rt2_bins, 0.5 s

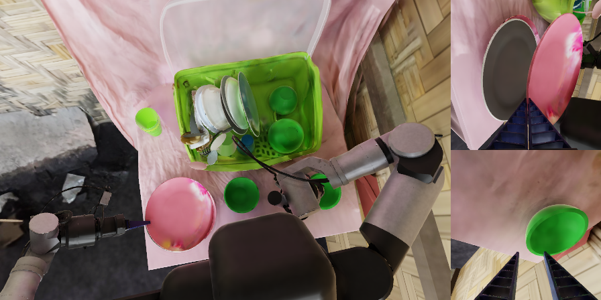R 158 -278 95, -7 -33 -94, 64 -74 21, 40. L 212 258 107, 0 -86 -50, 3 -50 86, 3. Camera 150 17 1076, 24 -5 -97, -22 -98 0

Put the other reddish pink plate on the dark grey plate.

0 127 128 121 128 126 128 155 130 137 126 129 129 127 255
